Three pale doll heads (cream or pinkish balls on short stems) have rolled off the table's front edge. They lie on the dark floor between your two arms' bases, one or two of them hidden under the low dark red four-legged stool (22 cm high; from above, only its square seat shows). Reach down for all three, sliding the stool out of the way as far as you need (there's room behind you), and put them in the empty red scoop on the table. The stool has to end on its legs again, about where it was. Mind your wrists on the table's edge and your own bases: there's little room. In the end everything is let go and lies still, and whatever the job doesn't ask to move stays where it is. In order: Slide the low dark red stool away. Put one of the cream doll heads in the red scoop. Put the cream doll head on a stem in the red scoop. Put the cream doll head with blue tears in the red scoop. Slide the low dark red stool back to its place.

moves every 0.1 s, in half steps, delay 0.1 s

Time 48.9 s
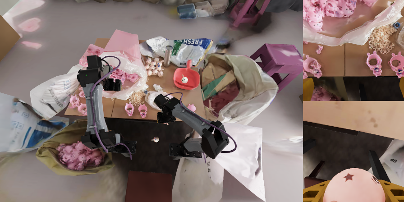C560 R523710335496600506599503513045 L439659368501588547600502495094

R552444586521498491490
R550448586519498491490
R551454590519498489490
R551456590519500491490
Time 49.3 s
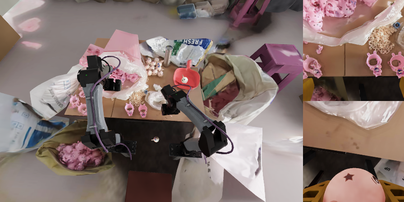C560 R529704347496599513599503510045 L439659368501588547600502495094

R549458592519500491490
R548460596521500491490
R546460601523500491490
R546462601523500493490
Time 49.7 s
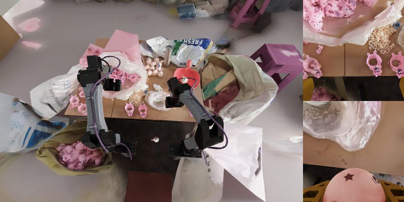C560 R536701358498599516600501507045 L439659368501588547600502495094

R549462606525500492490
R548462612525500492490
R546462615527500494490
R546464615527500494490
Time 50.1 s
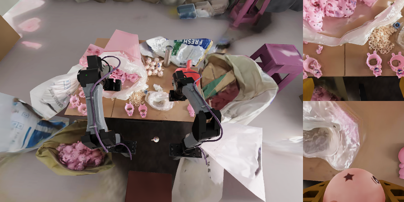C560 R542700370499598519600500504045 L439659368501588547600502495094

R546468615527502494490
R546468615527502494490
R546470615528502496490
R546470615528502496490
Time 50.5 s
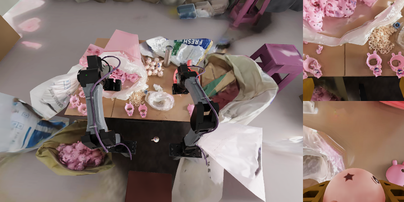C560 R548700383500597524600499502045 L439659368501588547600502495094

R546470615528502496490
R547472617528502496490
R547474617528500496490
R546474615528502496490
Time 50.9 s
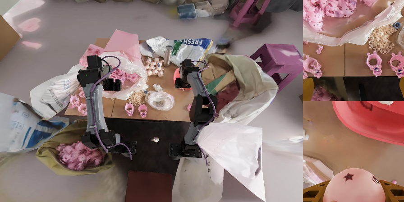C560 R555700396501596529600499499045 L439659368501588547600502495094

R546478615528502496490
R546480615528502498490
R548482612528502498490
R550488610528502498490
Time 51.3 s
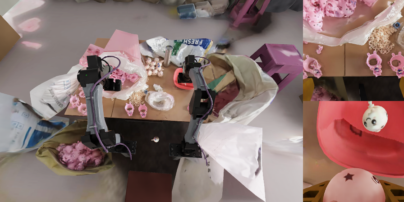C560 R561702410502594534600499497045 L439659368501588547600502495094

R548492610528502496490
R548494610528502496490
R546502609528502496490
R547510604528502496490
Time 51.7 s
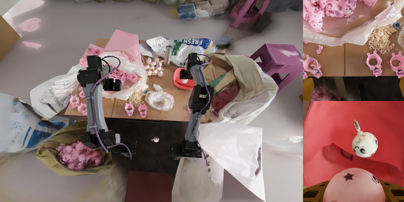C560 R567707422502592539600500495045 L439659368501588547600502495094

R546514599528502496490
R543522593526502496490
R540526587526502496490
R530508571525500494490
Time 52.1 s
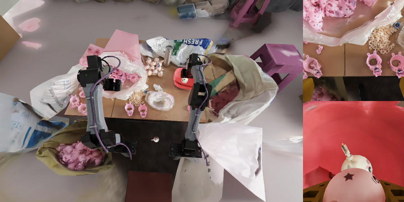C560 R572716432502591542600501493045 L439659368501588547600502495094

R525508561523500495490
R522506557523500495490
R519520552520498495490
R520522544518500496490
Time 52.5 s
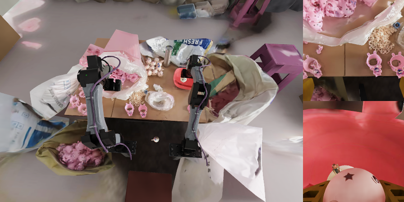C560 R574720437503588547600501492045 L439659368501588547600502495094

R517530532512500496490
R513536522508500497490
R510540517
R510546511
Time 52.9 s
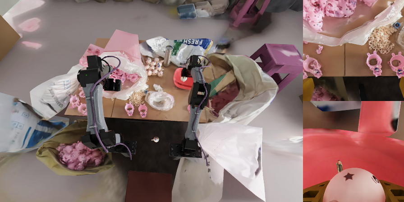C560 R575720441503585552600501492045 L439659368501588547600502495094

R509550507
R508556503
R506560499494498499490
R506558497494498499519
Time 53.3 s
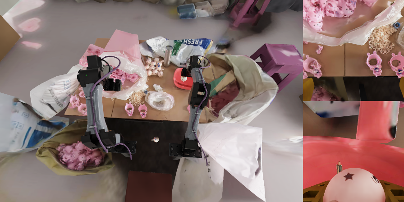C560 R576721443504583555600501492045 L439659368501588547600502495094

R505556495492498499519
R505554495492498499514
R508532499
R512530498495500495500
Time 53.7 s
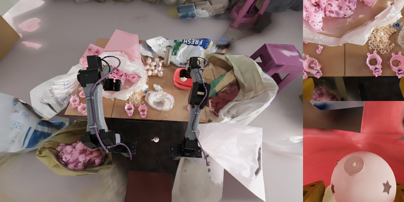C560 R575725442502584554600503493062 L439659368501588547600502495094

R512530498495502495500
R512528498495502495500
R512526496495502495500
R511524494493502495500
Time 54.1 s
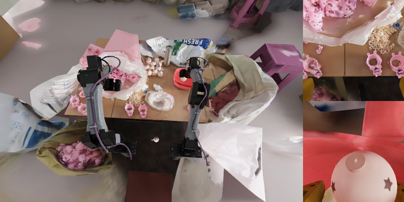C560 R574725443501584555600503493062 L439659368501588547600502495094

R511524492493502495500
R511522492493502495500
R511522490493502495500
R511520490493502495500
R511520490493502495500
R511520490493502495500
R508484487493502495500
R505448481493502495500
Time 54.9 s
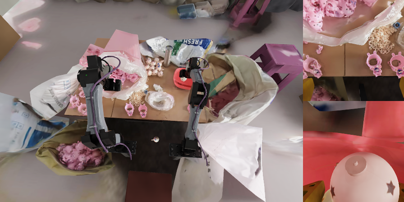C560 R574726443501583555600503494062 L439659368501588547600502495094

R492412461491502495500
R482376444492504497500
R468362430494506499500
R476366447
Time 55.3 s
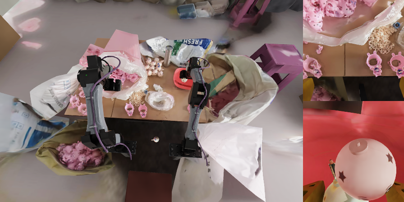C560 R574725437502588547600502493062 L439659368501588547600502495094

R465360454510506501500
R457372452510506501500
R450386434506506503500
R448384431508508503500
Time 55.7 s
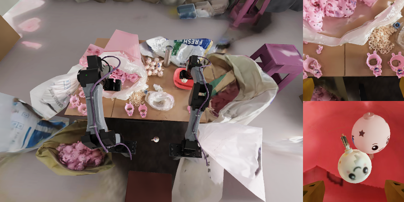C560 R570717428502591541600501492062 L439659368501588547600502495094

R448386431510508503500
R450390430512510502500
R450396430513510504500
R450406428513510504500
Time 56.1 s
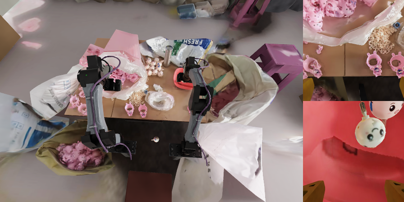C560 R563711416502593537600502491062 L439659368501588547600502495094

R449412426513510504500
R449416426511512505500
R449420426513512504506
R451424426513512504506
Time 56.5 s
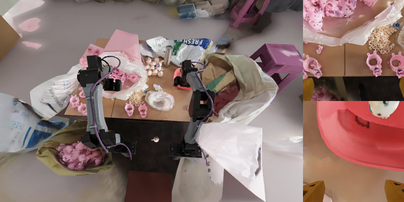C560 R555708403501594534599503490064 L439659368501588547600502495094

R453430424511512505500
R453432426511512505500
R453436426511512505500
R453442422511512505500
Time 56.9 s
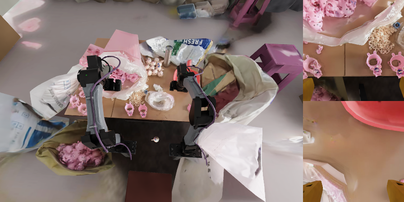C560 R547706391501595531599503488068 L439659368501588547600502495094

R453446422511514507507
R455450422511514507507
R457452421509514507500
R457458423509514507500
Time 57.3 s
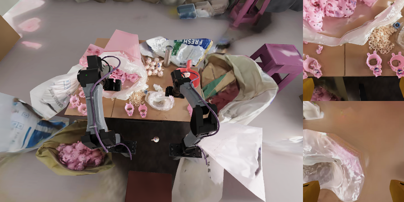C560 R539705378500596529599504487074 L439659368501588547600502495094

R455462424509516507500
R457466421509516507500
R457470423509516509506
R459474423509518509506
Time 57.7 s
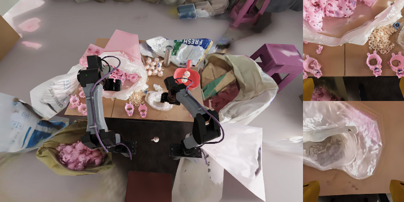C560 R532706367500596527599505485074 L439659368501588547600502495094

R459476425509518509500
R459482427509518509500
R460486431510520511500
R460490433510520511500
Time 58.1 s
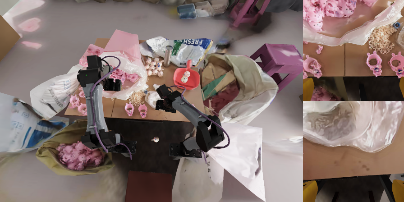C560 R523709353499597525598505483079 L439659368501588547600502495094

R459494437510520513505
R457498441512522514505
R456500446512522516500
R453506452515522518500
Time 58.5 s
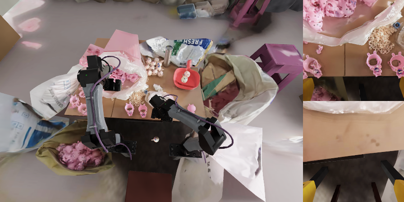C560 R517715340501598520598503480083 L439659368501588547600502495094

R446508459517522522500
R442510464517524524500
R441516468517524524500
R442524472515524524500
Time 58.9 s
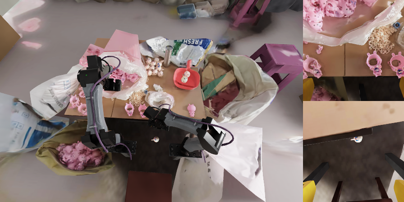C560 R512721330501598520597504477083 L439659368501588547600502495094

R444534474513524522500
R448542475511524523500
R449544479514522524500
R447546481514522526500
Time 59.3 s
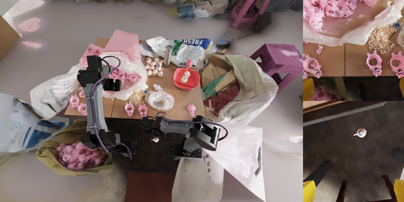C560 R507732321500598521596506472083 L439659368501588547600502495094

R452548487514520526500
R454552490514520526500
R456552492514518526500
R459556498514516526500
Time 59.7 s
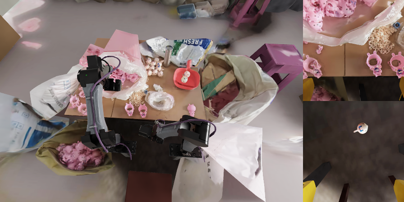C560 R506745316500598522594508467083 L439659368501588547600502495094

R462556503512516527500
R465556507512516527500
R465558511514514526500
R464558515514512526500
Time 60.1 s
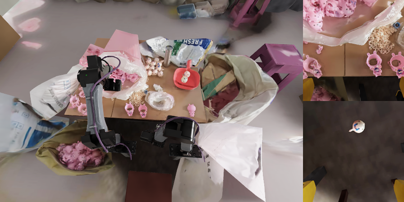C560 R508759313501597523592508463083 L439659368501588547600502495094

R464558519516512526500
R463558525516512526500
R462558530515512524500
R462558534515512524500
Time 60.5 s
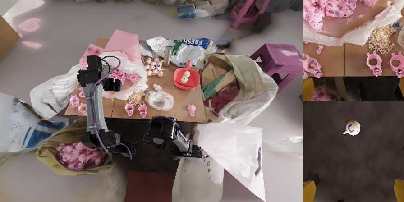C560 R512773313503597524591507460083 L439659368501588547600502495094

R459558540515514522500
R454560549517514522500
R449560556517514520500
R449560558519514518500
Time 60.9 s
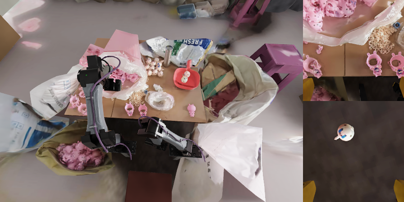C560 R516786314505597525590507456083 L439659368501588547600502495094

R455562557520512513500
R459562556520510511500
R467562555519510507500
R467556555519510505500
